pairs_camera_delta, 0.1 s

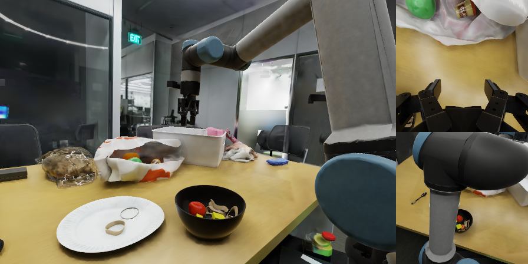R -38 -38 766, -6 99 11, 42 -7 90, 65. Camera 281, 6 -99 -11

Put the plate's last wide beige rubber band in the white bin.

position x=-44 y=+25 z=-114 rotation rx=+0.4 ry=+0.4 rz=+0.1 grip=+1
